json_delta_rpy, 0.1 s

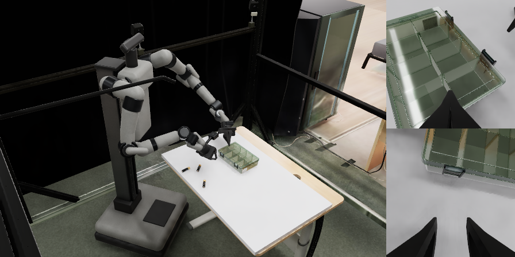R 425 6 60, 37 47 -81, 89 -41 17, 32. L 476 150 60, 40 -77 -50, -89 -46 0, 0. Camera 839 -1451 1282, -28 78 -56, 94 34 0

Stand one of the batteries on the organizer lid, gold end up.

{"right": {"position": {"x": -2.6, "y": -12.5, "z": 4.0}, "rotation": {"roll": -5.8, "pitch": 1.2, "yaw": 2.6}, "grip": 0.36}, "left": {"position": {"x": -3.1, "y": 3.5, "z": 6.5}, "rotation": {"roll": -0.3, "pitch": -0.1, "yaw": -0.4}, "grip": 0.44}}
